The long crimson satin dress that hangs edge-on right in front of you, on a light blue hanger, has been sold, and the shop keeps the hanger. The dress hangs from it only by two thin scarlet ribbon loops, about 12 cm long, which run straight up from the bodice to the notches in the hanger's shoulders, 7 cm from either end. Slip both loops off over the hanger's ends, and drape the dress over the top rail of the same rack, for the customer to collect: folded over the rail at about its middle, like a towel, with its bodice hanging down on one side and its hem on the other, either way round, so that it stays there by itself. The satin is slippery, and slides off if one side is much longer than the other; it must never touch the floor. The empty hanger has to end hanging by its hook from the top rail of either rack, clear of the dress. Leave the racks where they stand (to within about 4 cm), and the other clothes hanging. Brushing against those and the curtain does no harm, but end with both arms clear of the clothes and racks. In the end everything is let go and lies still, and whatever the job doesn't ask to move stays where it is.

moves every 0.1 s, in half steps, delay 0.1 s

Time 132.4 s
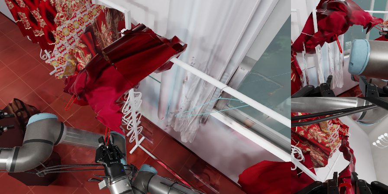C556 R457687324460495591441425470029 L352693346587538533535500406054

R517552506507502491490
R519552505507502491490
R517548506505502491490
R518546508505502491490
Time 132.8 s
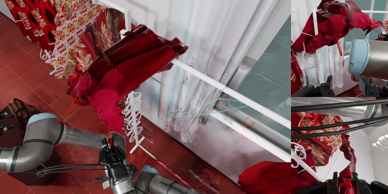C556 R460693324460493592438428468029 L352693346587538533535500406054

R519546510505502491490
R520548511505502491490
R520550513507502491490
R520550513507502491490
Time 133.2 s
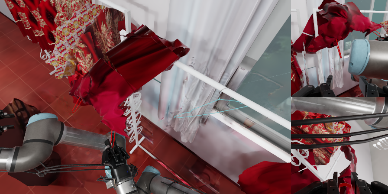C556 R462697325461492592436430467029 L352693346587538533535500406054

R520550513507502491490
R520550513507502491490
R518546512505502491490
R518542512505500491490
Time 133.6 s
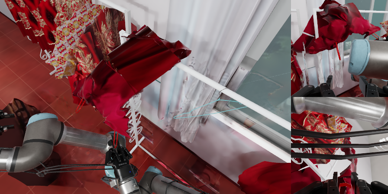C556 R464702327461491592434434465029 L352693346587538533535500406054

R516540513505500491490
R515538511503500492490
R513536512503500492490
R513532510504502494490
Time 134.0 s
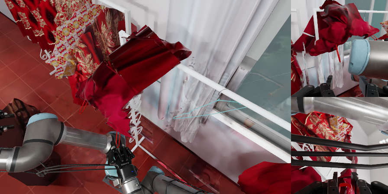C556 R466706328461490591432437464029 L352693346587538533535500406054

R513530510502502495490
R510528509502502495490
R510526509
R509524507502500495490
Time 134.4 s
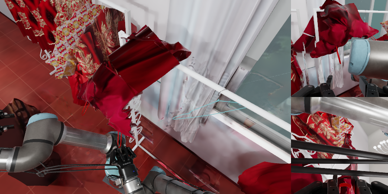C556 R467709329461489591430439463029 L352693346587538533535500406054

R509522507
R507522508
R507520506
R507520506500500496490
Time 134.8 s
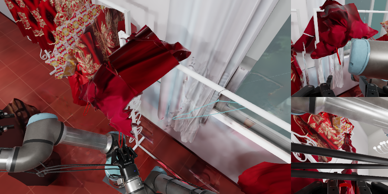C556 R468711330461488591430440462030 L352693346587538533535500406054

R506518504
R504516505
R504516505
R504516505
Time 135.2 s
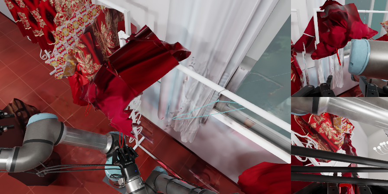C556 R469712330461488591429441462030 L352693346587538533535500406054

R504514505501502497490
R504514505
R504514505
R504514505
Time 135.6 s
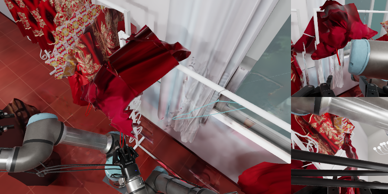C556 R469713331461488591429441462030 L352693346587538533535500406054

R504514505
R504516505501500497490
R504516505
R503514503
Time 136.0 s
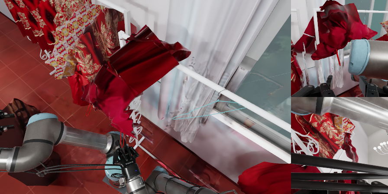C556 R470714331461487591428442461030 L352693346587538533535500406054

R503512503
R503510501
R501508502
R501508502
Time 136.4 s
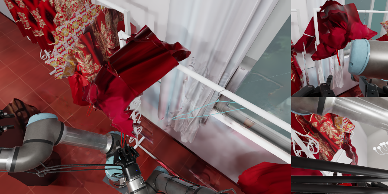C556 R470715331461487591428442461030 L352693346587538533535500406054

R501508502
R501508502
R500508500
R500508500
R508508510
R515508520
R523510530
R527508534
R523506530
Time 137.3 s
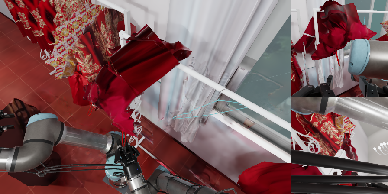C556 R472715334461487591428443461030 L352693346587538533535500406054

R523508530
R523510532498498501490
R527512534
R529514536
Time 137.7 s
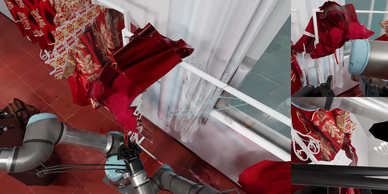C556 R474716337461487591428443461030 L352693346587538533535500406054

R529512534
R528518532501500502490
R528522532503500501490
R528528532
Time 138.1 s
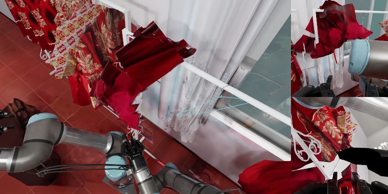C556 R477717341460487591429442460030 L352693346587538533535500406054

R528530532504500499490
R528532532506500498490
R528534532
R529534534505500496490
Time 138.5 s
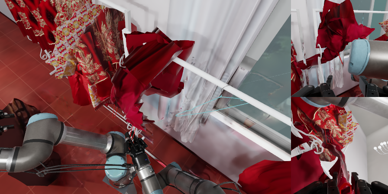C556 R480720344459485590429443458030 L352693346587538533535500406054

R524528527
R524530527505500496490
R524530527506500498490
R525532529507500497490
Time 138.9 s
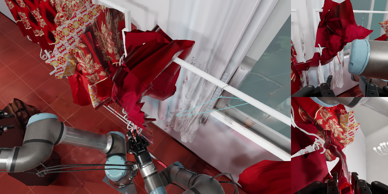C556 R482723347458484589428445457030 L352693346587538533535500406054

R525534531507502497490
R528536532507502495490
R528536532507502495490
R528536532507500495490
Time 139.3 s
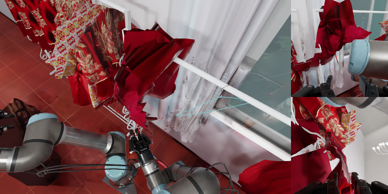C556 R485727351458481589428448455030 L352693346587538533535500406054

R528536532509500494490
R523528525507500495490
R523528525507500495490
R524530527507502495490
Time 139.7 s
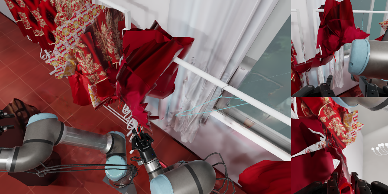C556 R488731354457479588427451453030 L352693346587538533535500406054

R525532529507502495490
R525534531507502495490
R526534533509502494490
R526534533509500494490
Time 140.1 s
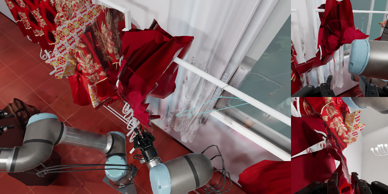C556 R490734357457478587426454451030 L352693346587538533535500406054

R527534534509500494490
R526534533509500494490
R522528528507502495490
R521526526505502496490
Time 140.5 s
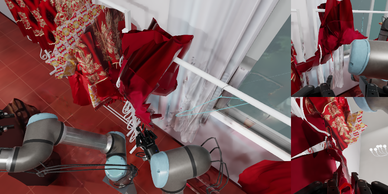C556 R493738360456475586425458449030 L352693346587538533535500406054

R520524524505502496490
R520524524505502496490
R520524522505502496490
R520522522
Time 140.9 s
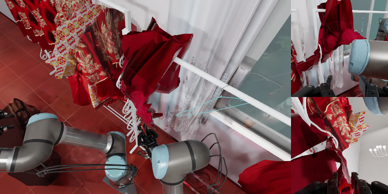C556 R494740363455474586424460448030 L352693346587538533535500406054

R519522520503500497490
R516520519503500497490
R516518517
R513516516503502497490
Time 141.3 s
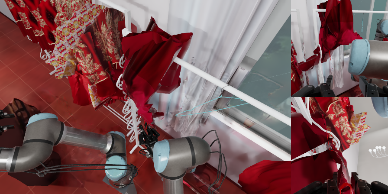C556 R496743365455473585424463448030 L352693346587538533535500406054

R512514514
R512514513
R512512513502502499490
R511512511
